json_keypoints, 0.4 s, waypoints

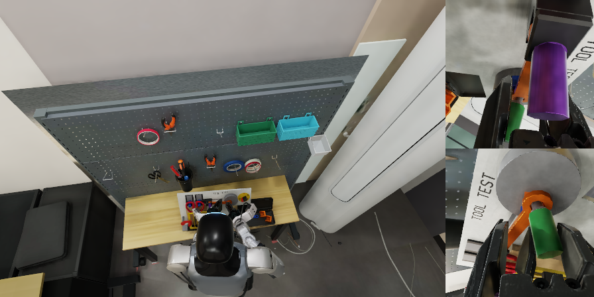R 280 -36 193, 80 39 -45, -29 -41 -87, 41. L 297 5 187, 85 -40 -35, 38 0 93, 31. Camera -149 -17 1328, 57 2 -82, 4 -100 0
{"right": {"points": [183.4, -82.8, 247.0, 288.6, -23.7, 219.2, 270.9, -48.7, 166.2]}, "left": {"points": [195.4, 53.4, 228.9, 306.8, 5.5, 210.8, 287.7, 5.5, 163.9]}}

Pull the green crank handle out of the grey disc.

{"right": {"points": [185.0, -86.5, 246.7, 290.7, -28.9, 217.0, 271.8, -55.0, 163.9]}, "left": {"points": [195.2, 53.6, 228.4, 306.5, 5.7, 209.7, 287.5, 5.9, 163.4]}}
